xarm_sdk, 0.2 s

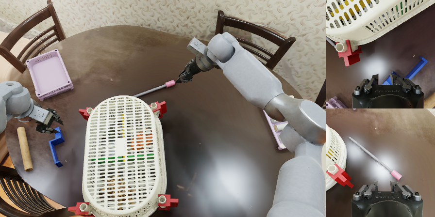R 696 -295 170, 39 33 -86, 72 -69 6, 30. L 637 221 124, 15 -17 -97, -74 64 -23, 30. Camera 66 -25 1026, 50 -16 -85, -30 -95 0
right.set_servo_cartesian([695.5, -295.4, 170.2, 176.0, -30.5, 48.4])
right.set_gripper_position(249)
left.set_servo_cartesian([637.1, 221.5, 124.4, -166.7, -1.6, -131.3])
left.set_gripper_position(249)

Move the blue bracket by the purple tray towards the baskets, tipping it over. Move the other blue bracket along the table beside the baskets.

right.set_servo_cartesian([701.6, -364.1, 158.7, 177.1, -32.5, 33.8])
right.set_gripper_position(257)
left.set_servo_cartesian([612.9, 244.3, 110.9, -169.5, 7.1, -144.9])
left.set_gripper_position(242)
